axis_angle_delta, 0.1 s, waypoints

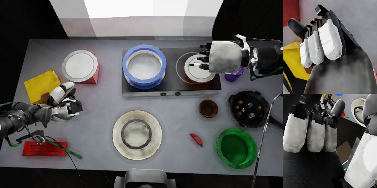R 502 -192 218, -17 35 -92, -4 -94 -34, 36, tips 44 103 67, 46 40 73, 26 75 5, 39 74 -10, 51 73 -28. L 471 299 97, 97 -17 -16, -16 3 -99, 22, tips 19 -96 76, 19 -47 77, 18 -73 13, 35 -73 3, 51 -72 -7. Camera 150 -8 870, 36 4 -93, 2 -100 -4

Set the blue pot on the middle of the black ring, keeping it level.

right position: 0.0 -0.1 0.0; rotation: 0.63 0.62 0.46 0.2; gripper: 4.1; thumb: 0.0 -0.1 0.0; index: 0.0 0.1 0.0
left position: -0.5 0.1 0.0; rotation: 0.36 0.03 -0.93 1.0; gripper: 2.8; thumb: 0.0 0.1 0.0; index: 0.0 0.0 0.0
